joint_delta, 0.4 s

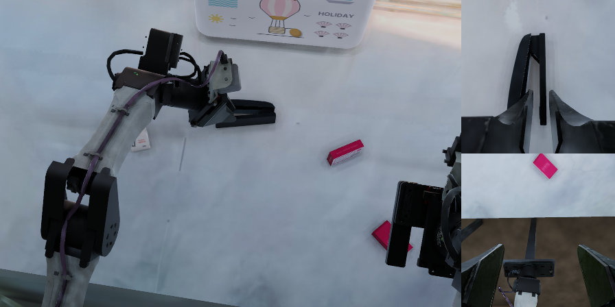R joints -11 86 110 -87 -4 -9, 276 -272 309, 45 -1 -89, -1 -100 0, 87. L joints -7 151 131 -37 55 52, 572 39 53, 22 -85 -48, -97 -24 -2, 19. Camera 47 -45 1033, 41 7 -91, 16 -99 0

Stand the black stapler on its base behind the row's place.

L493513497517484486501
